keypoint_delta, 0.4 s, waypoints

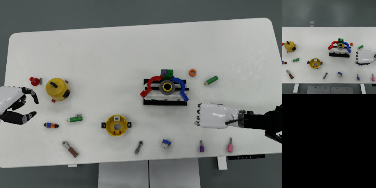R 229 896 169, -7 98 -21, -98 -2 20, 13, tips -41 131 185, -46 166 205, -49 122 151, -69 128 142, -89 134 133. L -320 740 190, 65 76 -1, 11 -9 99, 23, tips 37 99 198, 41 158 210, 44 111 155, 65 115 148, 87 119 142. Camera 959, 0 95 30, 100 0 0

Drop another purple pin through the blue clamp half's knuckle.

R510381561402471463433464470i500500500m500500500 L500500500501500504499501495t500501500i500500500
